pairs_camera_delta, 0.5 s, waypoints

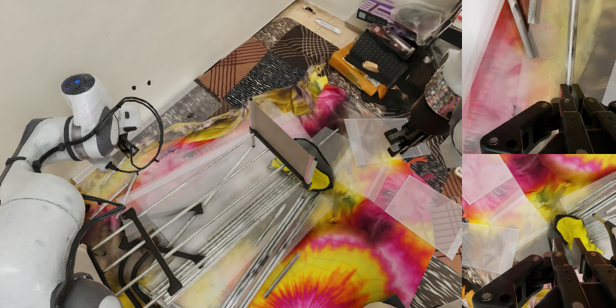R 349 -10 617, 1 45 89, -96 26 -12, 16. L -323 -3 923, -1 43 90, -84 -50 23, 7. Camera 890, 0 -44 -90

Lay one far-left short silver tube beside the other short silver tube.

R: position x=+26 y=-29 z=-20 rotation rx=+0.0 ry=-2.4 rz=-5.9 grip=+1 | L: position x=+5 y=+1 z=-18 rotation rx=-1.2 ry=+0.7 rz=-0.4 grip=-7
